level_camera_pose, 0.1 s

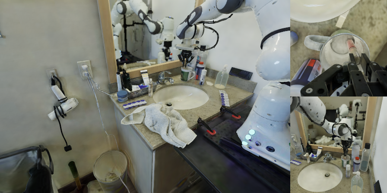R 325 372 1128, 0 100 0, -85 0 53, 16. Camera 498, 0 51 86, 100 0 0
R581593532500600500415500553016

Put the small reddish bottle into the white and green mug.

R581593532500600500415500553004
